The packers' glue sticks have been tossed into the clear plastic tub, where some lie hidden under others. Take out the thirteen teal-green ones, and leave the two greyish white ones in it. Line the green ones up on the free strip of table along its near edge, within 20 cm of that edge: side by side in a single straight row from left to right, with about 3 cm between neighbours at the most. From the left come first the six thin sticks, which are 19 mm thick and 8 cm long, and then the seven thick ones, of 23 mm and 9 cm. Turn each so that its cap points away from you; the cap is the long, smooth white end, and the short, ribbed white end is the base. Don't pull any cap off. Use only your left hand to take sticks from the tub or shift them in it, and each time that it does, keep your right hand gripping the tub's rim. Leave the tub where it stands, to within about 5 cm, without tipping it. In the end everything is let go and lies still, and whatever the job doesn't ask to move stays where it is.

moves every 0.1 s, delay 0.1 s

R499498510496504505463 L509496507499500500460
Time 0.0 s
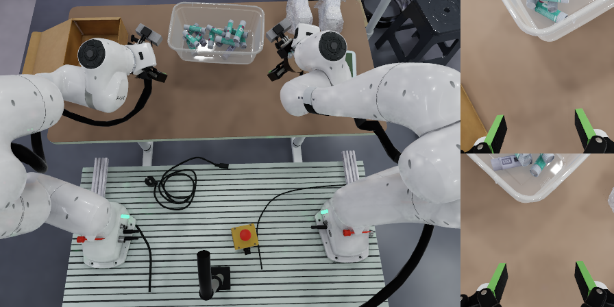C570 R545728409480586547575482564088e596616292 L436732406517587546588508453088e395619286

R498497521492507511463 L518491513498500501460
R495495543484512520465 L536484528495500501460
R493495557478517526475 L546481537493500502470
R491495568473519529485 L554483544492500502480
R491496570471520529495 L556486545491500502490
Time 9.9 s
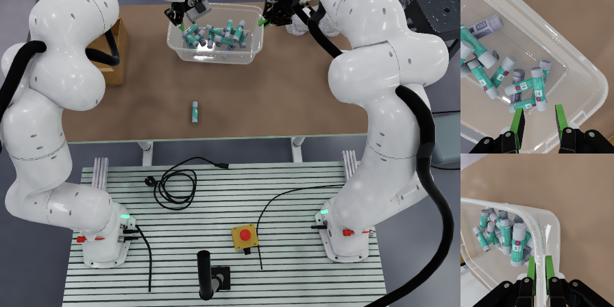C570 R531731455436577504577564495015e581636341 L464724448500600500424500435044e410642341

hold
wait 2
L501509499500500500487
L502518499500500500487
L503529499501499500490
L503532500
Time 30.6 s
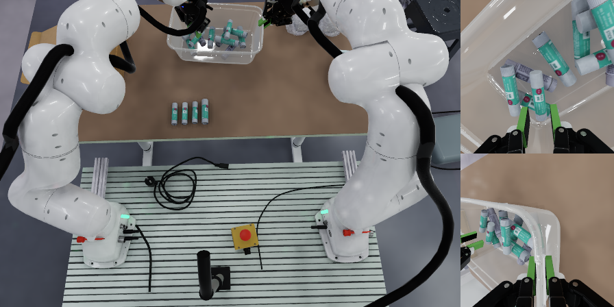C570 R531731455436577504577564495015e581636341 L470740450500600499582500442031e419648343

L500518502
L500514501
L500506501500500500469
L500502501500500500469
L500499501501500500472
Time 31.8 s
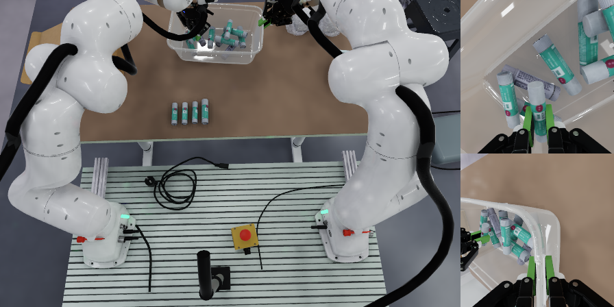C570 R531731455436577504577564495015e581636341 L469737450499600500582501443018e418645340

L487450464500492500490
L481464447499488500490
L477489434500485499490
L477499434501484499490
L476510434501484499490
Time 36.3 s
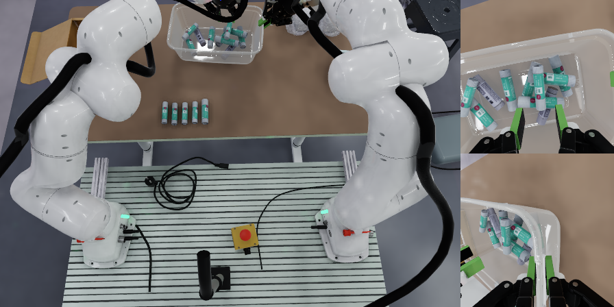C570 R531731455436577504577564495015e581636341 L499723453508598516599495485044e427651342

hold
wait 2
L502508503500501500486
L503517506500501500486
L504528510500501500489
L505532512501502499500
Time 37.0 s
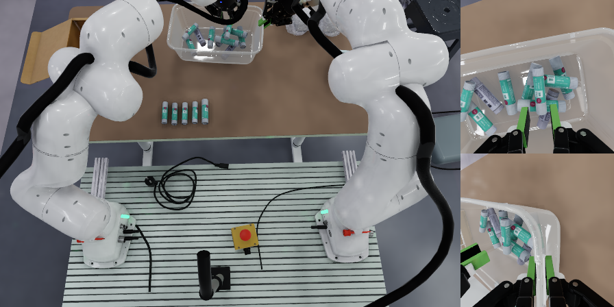C570 R531731455436577504577564495015e581636341 L499729455507599515599495483030e428653344

L504527509
L503522505
L501514501
L501511501
L500506501500500500470
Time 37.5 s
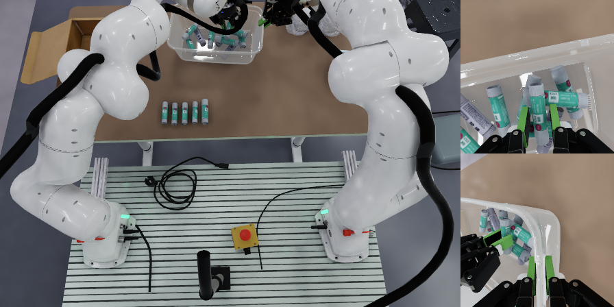C570 R531731455436577504577564495015e581636341 L501740457508598516598495482030e429658346

L500502501500500500470
L501500501500500500473
L501500501500500500482
L500500501500500500482
L500500501500500500482
hold
L500488500
L499477499501500500490
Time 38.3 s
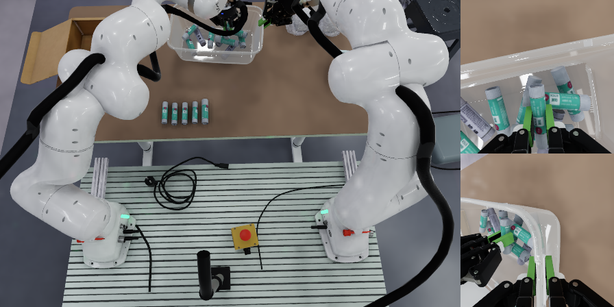C570 R531731455436577504577564495015e581636341 L501739457508598516598495482018e428655345

L489459486501510501490
L479452474502521503490
L466463459500535505490
L460479452499544507490
L460498449498547507490
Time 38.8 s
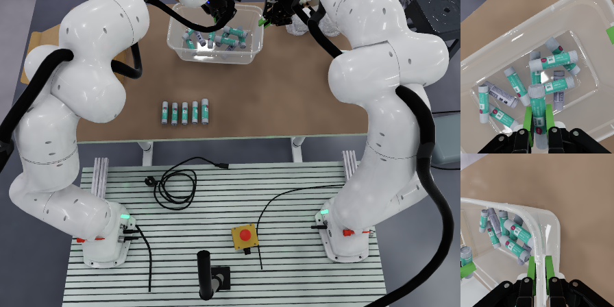C570 R531731455436577504577564495015e581636341 L489720443508599513579502438018e419640334

L461501452499547506490
L462503452498547505490
L461505452497547504490
L463507455497545502490
L477505471498527501490
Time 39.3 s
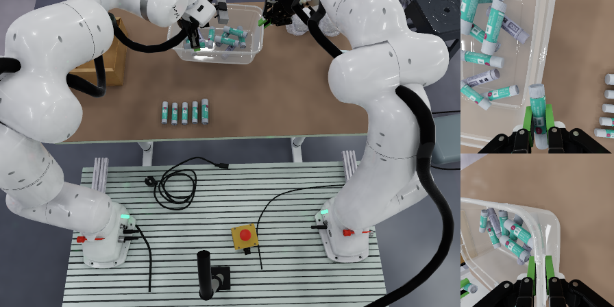C570 R531731455436577504577564495015e581636341 L470722419506600503503503400018e408626316

L477506470498528501490
L474509466497539501490
L475508469497528500490
L474505470498528499490
L475509465497539499490
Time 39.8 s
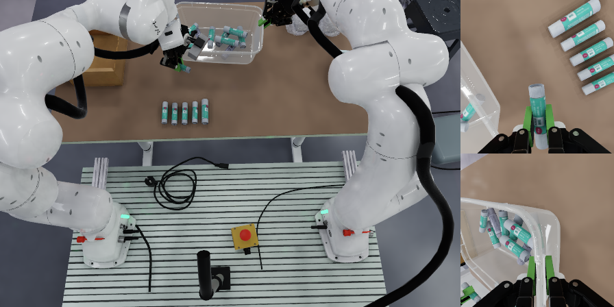C570 R531731455436577504577564495015e581636341 L458725404504600496451499413018e403621303

L477510470497527499490
L473509471498528498490
L472516464497541498490
L461526451494547497490
L466530460496539495490
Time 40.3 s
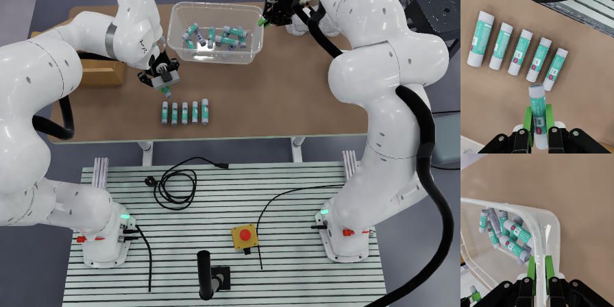C570 R531731455436577504577564495015e581636341 L443734384501599486406496466018e401619293

L474533468496532495490
L486536483498519497490
L494534493500508499490
L502525500
L501519500
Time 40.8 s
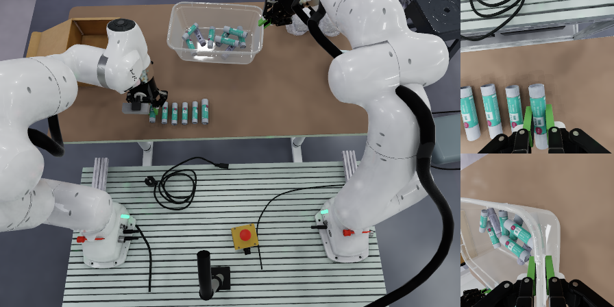C570 R531731455436577504577564495015e581636341 L436750374501598483400500497018e400619291

L500507501
L500502501
hold
hold
L500499501500499500514
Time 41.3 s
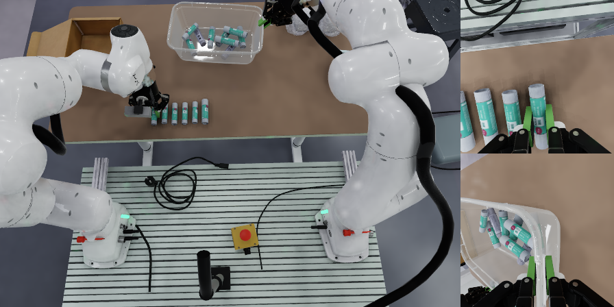C570 R531731455436577504577564495015e581636341 L436752374501599483400500497018e400619293

L500499501500499500509
L500488501500500500509
L500477500
L509459510501495501517
L519451520502489501517
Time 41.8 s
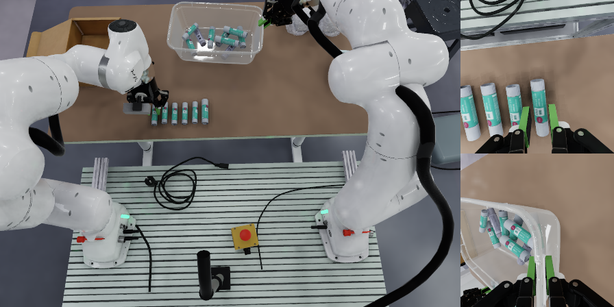C570 R531731455436577504577564495015e581636341 L436743376501599484400500494030e400619292

L535458536503483502514
L542469544503479502500
L546482551504476502500
L545484551504475502500
L546486551505476502500
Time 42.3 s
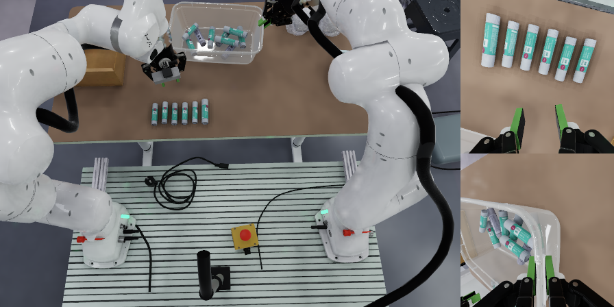C570 R531731455436577504577564495015e581636341 L456727399503600493410500456044e404621302

L548488551505476501500
L547492552504475500500
L546491553504475499500
L547492552504475499500
L548493553504474499500
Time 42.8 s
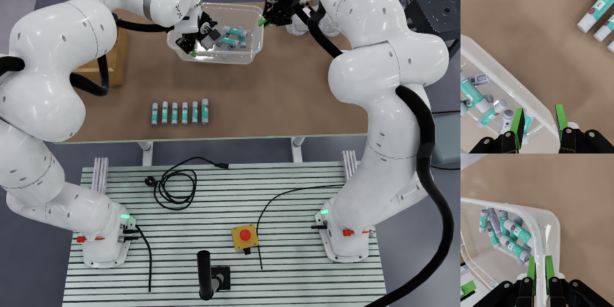C570 R531731455436577504577564495015e581636341 L480722426505600503440506420044e413632324

L545496551504476499500
L543498550503477499500e538544536
L529504534501484500500e531537526
L519508520500491501500
L505506507499496500500
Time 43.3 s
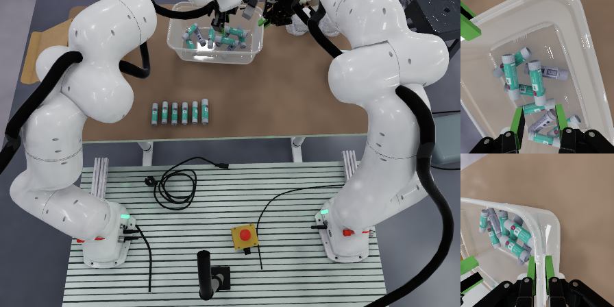C570 R531731455436577504577564495015e581636341 L498724446504599509470510405044e425647340

L499500504
L500498499
hold
hold
hold
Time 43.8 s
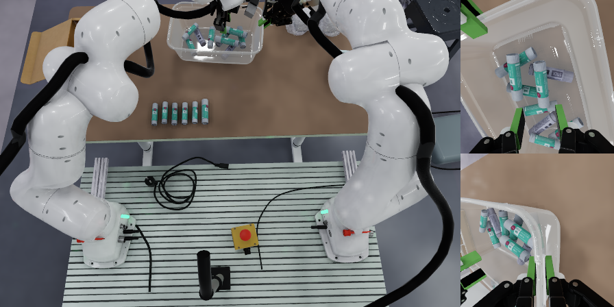C570 R531731455436577504577564495015e581636341 L498724447504599509471510405044e427651342

L502511499499500501490
L504521500498500501490
L505534502497499502493
L505537504498499502500
L503532503
L503526502
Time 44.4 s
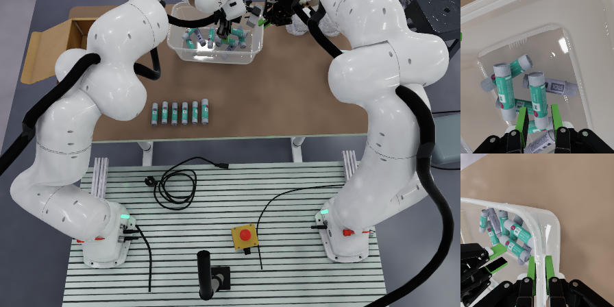C570 R531731455436577504577564495015e581636341 L500740447502600505471505404034e429656345

L500516501
L499513501
L500507501500500500466
L499502501500500500466
L499499501500500500469
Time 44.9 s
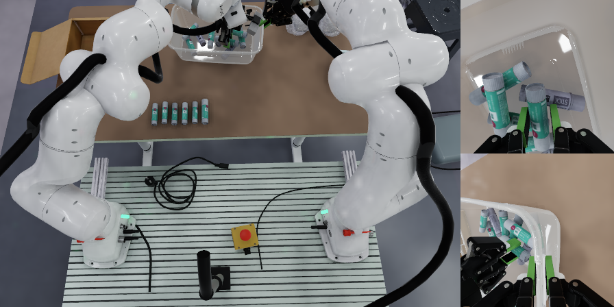C570 R531731455436577504577564495015e581636341 L500745447502600505471505404023e430658346

L499499501500500500477
L500500500500500500477
L500500500500500500477
hold
L500487499
L500475499501500499490
L498453488503504499490
L495442478503509499490
